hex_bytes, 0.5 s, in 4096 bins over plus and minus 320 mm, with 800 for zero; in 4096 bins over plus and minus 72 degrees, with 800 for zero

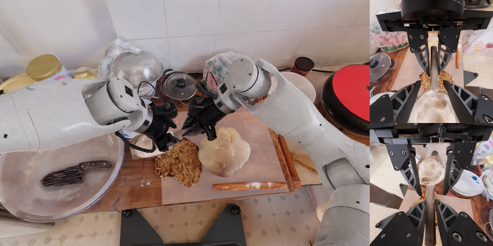R 4 576 297, -63 75 -19, -27 1 96, 14. L -31 570 292, 51 85 15, 28 0 -96, 48. Camera 781, 0 87 50, 100 0 0

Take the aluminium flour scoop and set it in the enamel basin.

7FB80B8007FA800803FFF80880180A7FE808804FFF
